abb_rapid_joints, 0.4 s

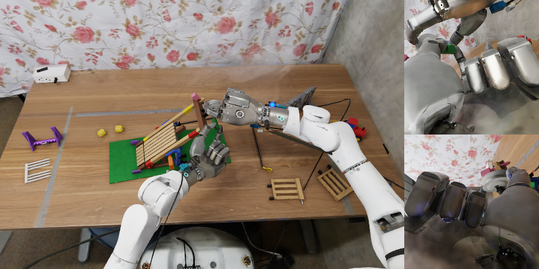R joints -39 -48 -19 -99 -110 27 -47, 588 -83 241, 81 39 -43, 8 -81 -58, 42, tips -48 -139 241, -47 -194 242, -19 -147 138, 2 -149 134, 22 -157 126. L joints 66 8 27 -121 -103 10 44, 516 -80 231, 72 -46 52, 3 -72 -69, 12, tips -68 158 223, -68 179 224, -35 155 127, -17 158 124, 2 165 116. Camera 33 -8 896, 56 -3 -83, -6 -100 0
T_ROB_R: MoveAbsJ [-39.0,-48.4,-19.2,-99.0,-110.3,26.9,-46.9], vmax, fine, tool0;
T_ROB_R: g_MoveTo 42.5;
T_ROB_R: Set_thumb [-48.2,-139.1,241.0];
T_ROB_R: Set_index [-46.5,-193.8,242.1];
T_ROB_R: Set_middle [-18.6,-147.5,138.3];
T_ROB_R: Set_ring [2.3,-149.2,133.7];
T_ROB_R: Set_little [22.3,-156.6,126.0];
T_ROB_L: MoveAbsJ [66.1,8.5,27.3,-120.9,-103.2,10.0,43.6], vmax, fine, tool0;
T_ROB_L: g_MoveTo 11.6;
T_ROB_L: Set_thumb [-67.5,158.4,222.6];
T_ROB_L: Set_index [-68.0,179.4,223.9];
T_ROB_L: Set_middle [-35.1,155.0,127.3];
T_ROB_L: Set_ring [-16.7,158.2,123.7];
T_ROB_L: Set_little [1.6,164.7,116.3];

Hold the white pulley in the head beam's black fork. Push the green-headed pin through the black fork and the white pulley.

T_ROB_R: MoveAbsJ [-39.1,-47.5,-20.0,-99.0,-111.0,26.3,-46.2], vmax, fine, tool0;
T_ROB_R: g_MoveTo 0.0;
T_ROB_R: Set_thumb [-48.3,-138.8,241.1];
T_ROB_R: Set_index [-46.5,-193.7,242.1];
T_ROB_R: Set_middle [-18.6,-147.4,138.3];
T_ROB_R: Set_ring [2.2,-149.3,133.6];
T_ROB_R: Set_little [22.3,-156.7,125.9];
T_ROB_L: g_MoveTo 0.0;
T_ROB_L: Set_thumb [-67.5,158.3,222.6];
